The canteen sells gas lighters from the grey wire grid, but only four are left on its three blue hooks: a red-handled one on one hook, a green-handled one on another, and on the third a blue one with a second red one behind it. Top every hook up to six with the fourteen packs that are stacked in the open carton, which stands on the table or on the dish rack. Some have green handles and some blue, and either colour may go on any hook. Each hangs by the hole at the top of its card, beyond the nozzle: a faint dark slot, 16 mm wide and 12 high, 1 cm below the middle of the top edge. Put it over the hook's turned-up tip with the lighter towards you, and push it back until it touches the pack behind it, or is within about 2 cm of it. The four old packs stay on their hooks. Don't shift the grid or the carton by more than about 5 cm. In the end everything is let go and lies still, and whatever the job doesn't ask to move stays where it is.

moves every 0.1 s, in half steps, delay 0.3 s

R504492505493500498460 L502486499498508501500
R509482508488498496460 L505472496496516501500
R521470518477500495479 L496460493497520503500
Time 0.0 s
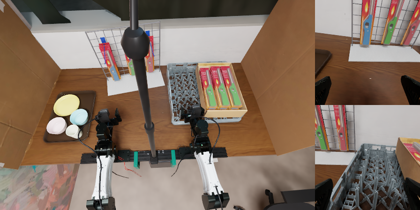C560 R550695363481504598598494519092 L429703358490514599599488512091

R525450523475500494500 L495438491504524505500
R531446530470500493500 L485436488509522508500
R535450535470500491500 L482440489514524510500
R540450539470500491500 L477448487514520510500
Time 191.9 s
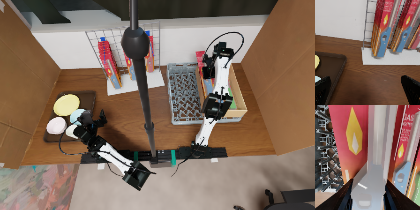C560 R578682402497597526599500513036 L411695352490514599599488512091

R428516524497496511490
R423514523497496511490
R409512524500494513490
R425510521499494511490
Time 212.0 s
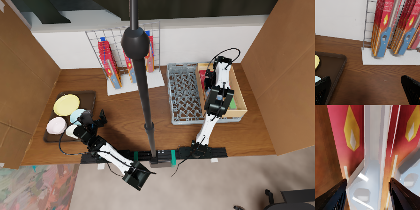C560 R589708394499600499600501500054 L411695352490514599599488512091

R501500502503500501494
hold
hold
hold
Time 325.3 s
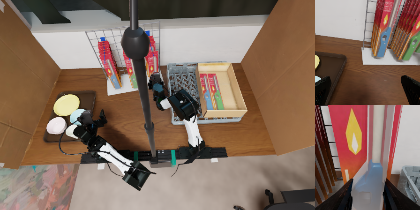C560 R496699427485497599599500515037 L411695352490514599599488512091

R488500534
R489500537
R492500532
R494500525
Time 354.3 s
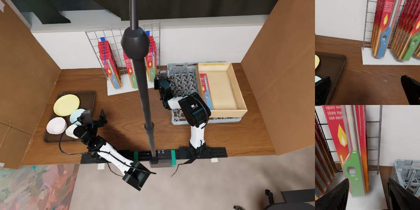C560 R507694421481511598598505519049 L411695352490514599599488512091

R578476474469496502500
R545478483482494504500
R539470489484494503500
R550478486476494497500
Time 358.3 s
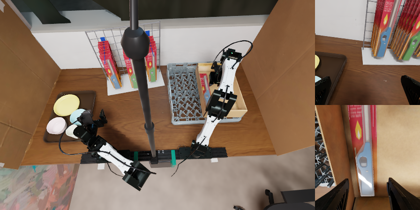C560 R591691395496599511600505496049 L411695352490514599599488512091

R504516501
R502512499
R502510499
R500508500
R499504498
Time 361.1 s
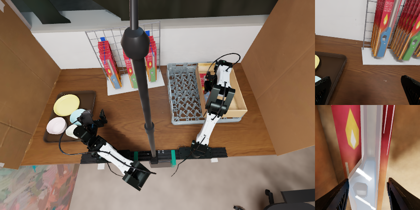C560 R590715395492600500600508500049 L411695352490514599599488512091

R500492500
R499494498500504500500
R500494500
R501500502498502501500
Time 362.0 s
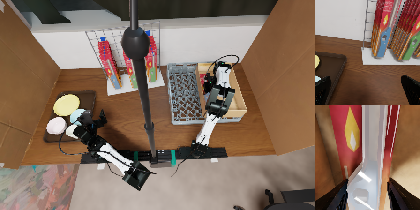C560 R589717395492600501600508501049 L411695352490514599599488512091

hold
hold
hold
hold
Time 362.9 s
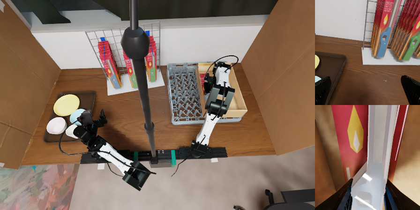C560 R589718395492600500600508501037 L411695352490514599599488512091

R503498503
hold
hold
hold
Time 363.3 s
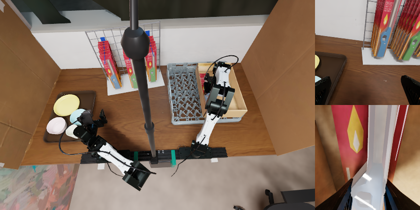C560 R589718395492600499600508501037 L411695352490514599599488512091

R502466506504500499490
R504434511506500498490
R504412511508500497490
R503408509508498497490
R501416502508498497490
R501422502508498497490
R497410499519498494490
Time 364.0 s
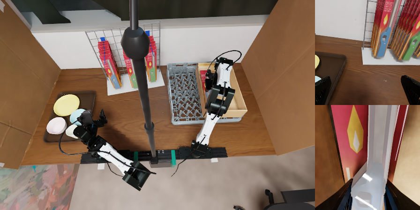C560 R589709396492600500600508500037 L411695352490514599599488512091

R497396497531498492490
R494398494533500491490
R491392492534502493490
R478400503531512485490
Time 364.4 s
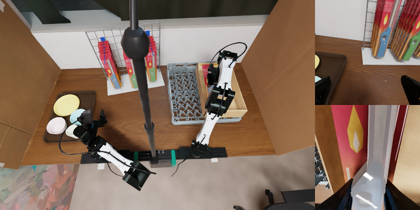C560 R589697396493600504600507500037 L411695352490514599599488512091

R463414510527522480490
R441434518523524480490
R426444525523522480490
R426450525521522480490
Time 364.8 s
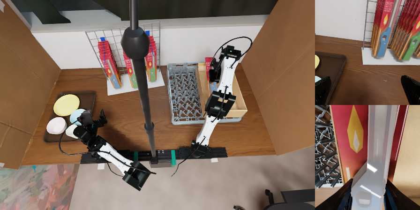C560 R588686397499599516600502496037 L411695352490514599599488512091

R455458511516518486490
R463474516513516487490
R460492526509514489490
R447506537508512487490
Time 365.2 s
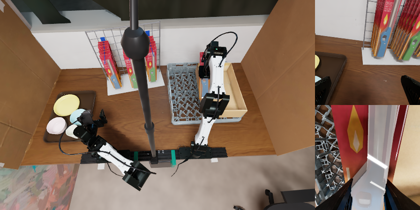C560 R575682402509597522599493489037 L411695352490514599599488512091

R454514532503508491490
R454518532503508491490
R453512535507508489490
R439514539509506489490
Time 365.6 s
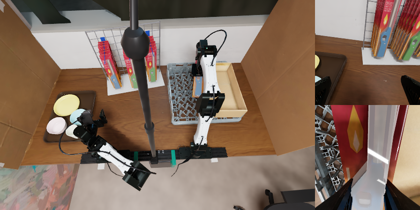C560 R567683406515596523598489483037 L411695352490514599599488512091

R449508532508504491490
R452510533510506492490
R450510533511508494490
R437514538513506494490
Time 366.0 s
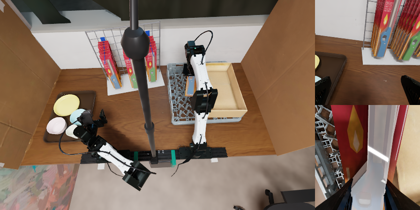C560 R557688411519596523597485481037 L411695352490514599599488512091

R449510532509506495490
R447488518516504499490
R441464507524504503490
R437452500528502503490
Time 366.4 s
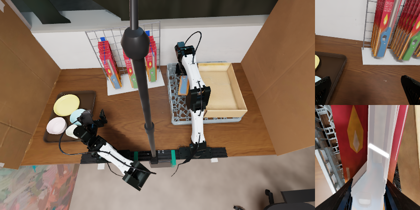C560 R547692417521594525596484479037 L411695352490514599599488512091

R434446478531498504490
R439436470538496506490
R453434459544496506490
R460440456547496503490
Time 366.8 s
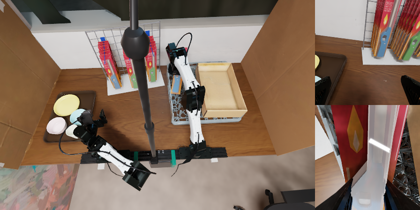C560 R536693421520592534596488477037 L411695352490514599599488512091

R469454451546496499490
R472464453546498498490
R475470456547496495490
R478472459548496492490
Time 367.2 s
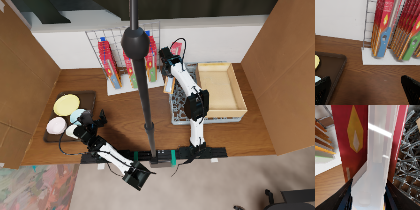C560 R525686418513582557598500479037 L411695352490514599599488512091

R485474461547496489490
R489480461546496487490
R497488465543494484490
R502494468540494480490
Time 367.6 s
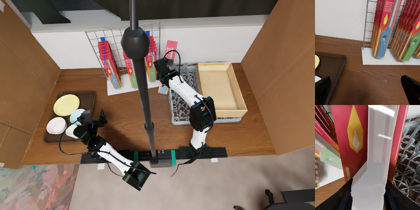C560 R516684414508563577598509483037 L411695352490514599599488512091

R507498470539494479490
R510500472537494477490
R508520472532492475490
R503536478527492472490
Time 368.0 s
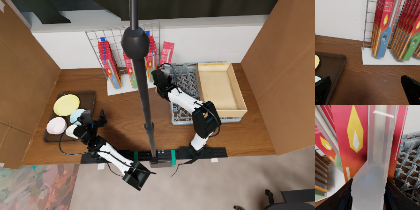C560 R511684412504540592599513490037 L411695352490514599599488512091

R501536477525492473490
R497540480524492471490
R492536477525490473490
R485530475525486475490
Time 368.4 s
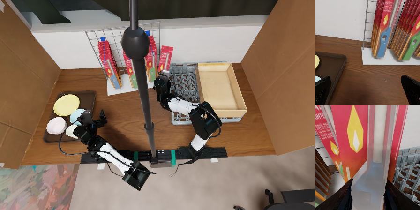C560 R510685410502518598599512496037 L411695352490514599599488512091

R477526474528484478490
R468522475529480480490
R457510491526472483490
R452494508523466486490
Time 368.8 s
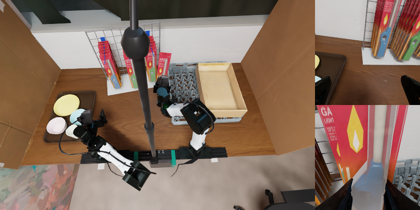C560 R509687408499497600600509501037 L411695352490514599599488512091

R454504515509466489490
R462512519497470491490
R470512516493474492490
R475506513494478496490
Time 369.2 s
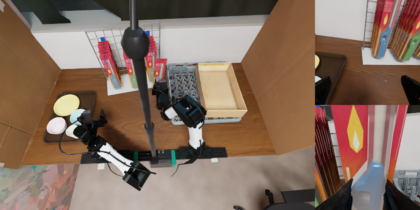C560 R503689408487484598599506514037 L411695352490514599599488512091

R480498511497482499490
R485498507498488501490
R489498504500492500490
R492500503499494498490
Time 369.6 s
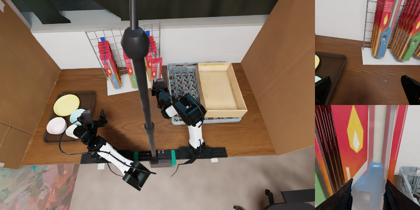C560 R500695411475492597597502525037 L411695352490514599599488512091

R495502504497496497490
R495500504497496497490
R497496503499498498490
R497488503
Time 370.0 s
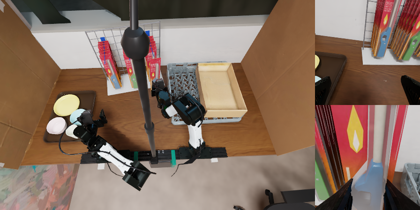C560 R499698411472496596596501528037 L411695352490514599599488512091

R497484503
R497484503
R497482503
R499482503
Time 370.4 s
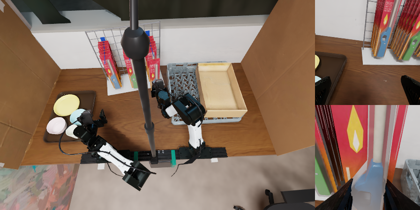C560 R498700411472499596596500528037 L411695352490514599599488512091

R499482503
R499484503
R499486503
R500488500
R500490500
R502492499
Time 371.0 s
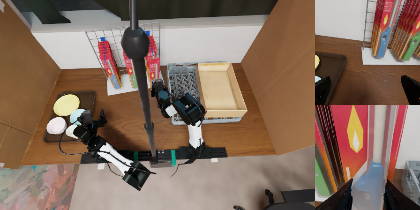C560 R498699412471499596596501529037 L411695352490514599599488512091

R502492499
R502492499
R499492498
R501492497
R501492497
R501492497
R499496498
hold
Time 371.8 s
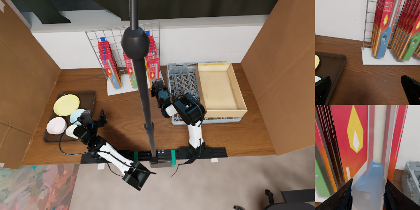C560 R498699412471498596596501529037 L411695352490514599599488512091

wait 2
R499502509
R499502515
R497500522
R499506522
R498516520
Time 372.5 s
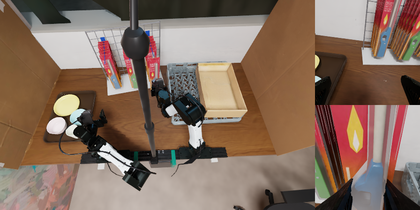C560 R498698412471497596596501529037 L411695352490514599599488512091

R498522520496498495490
R497526524494498496490
R496532520494500494490
R494534515494500496490
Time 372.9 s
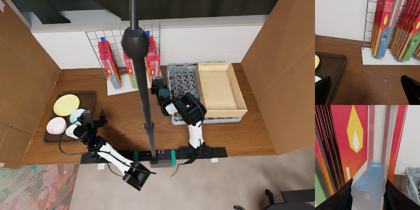C560 R498695415472494596596501528037 L411695352490514599599488512091

R495534510494500496490
R496532508492500496490
R496530508494498496490
R496528508494498496490
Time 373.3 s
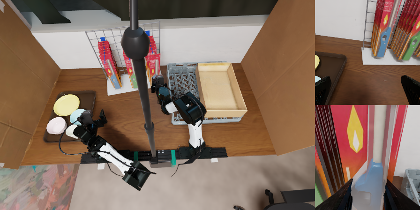C560 R498694417472495596596501528037 L411695352490514599599488512091

R497524505
R499514503
R499506503
hold
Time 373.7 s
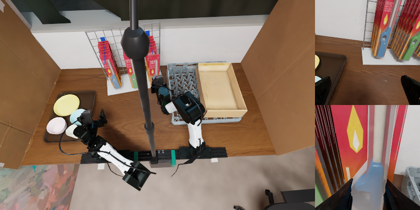C560 R498697417471497596596500529037 L411695352490514599599488512091

hold
hold
hold
hold
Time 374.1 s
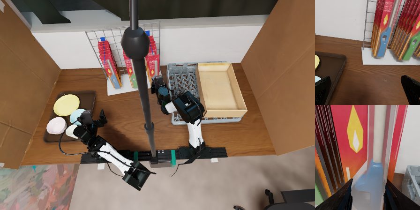C560 R498698418471498596596500529037 L411695352490514599599488512091

R500500506
R499498515
R498500520
R496502520
R496504518
R494504519
R494504519
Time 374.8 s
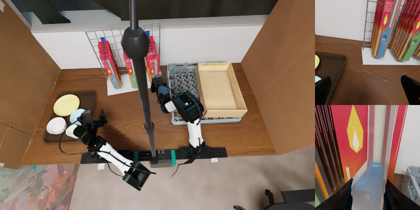C560 R498698420471498596596500529037 L411695352490514599599488512091

R492504521
R494502525
R494500525
R493498523
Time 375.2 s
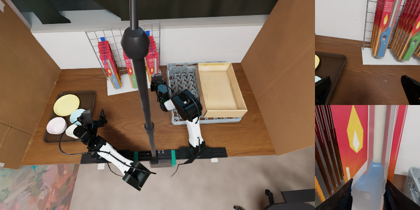C560 R497699423471498596596500529037 L411695352490514599599488512091

R494498515
R496498512
R498500513
R497500516
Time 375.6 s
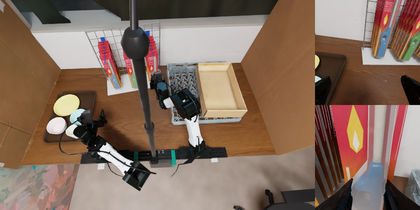C560 R496700428471498596596500529037 L411695352490514599599488512091

R497500518
R497498516
R497498509
R497498503
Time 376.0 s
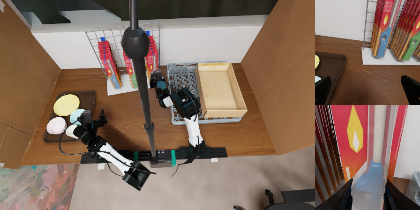C560 R495700430471498596596500529037 L411695352490514599599488512091

hold
hold
hold
R498500501501500502515
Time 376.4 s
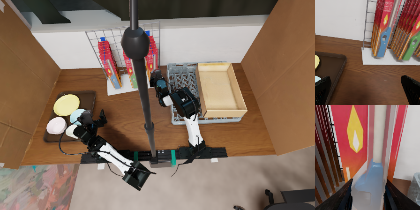C560 R495700432471498596596500529037 L411695352490514599599488512091

R498500501501500502514
R497500499501500502513
hold
R499504498
R501506497
R504486467503502501523
